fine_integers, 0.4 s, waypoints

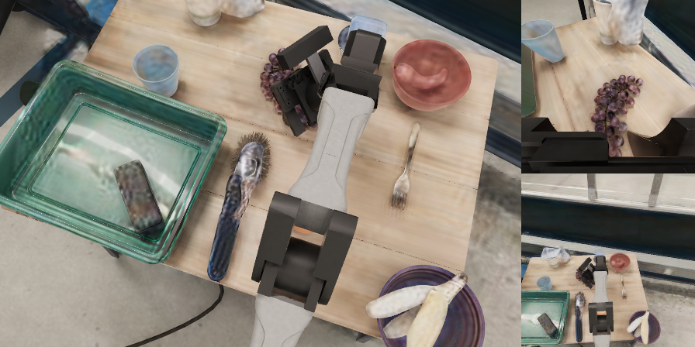R 593 65 13, 37 59 -72, 84 -54 -1, 74. Camera 148 1 756, 37 12 -92, 31 -95 0
59316,6458,1307,-22943,-12515,-9296,7392

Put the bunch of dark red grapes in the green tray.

59311,5825,2307,-22997,-12405,-9359,7378
